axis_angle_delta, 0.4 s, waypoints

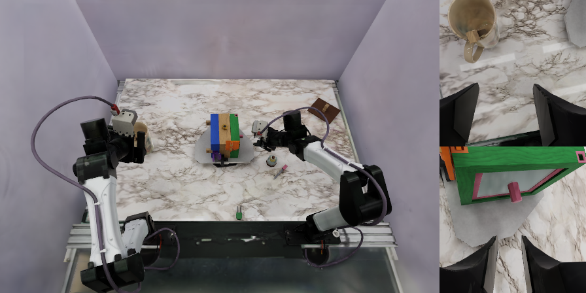R 342 -108 119, 37 77 -51, 91 -20 36, 30. L 234 325 240, 73 -14 -66, -19 -98 -1, 67. Camera -162 46 951, 50 -1 -87, -1 -100 1

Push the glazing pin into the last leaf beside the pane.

right position: -0.7 -3.2 -0.1; rotation: 0.01 0.71 -0.70 23.5; gripper: 3.0
left position: 0.0 0.0 0.0; rotation: 0.10 -0.99 0.02 0.1; gripper: 6.8
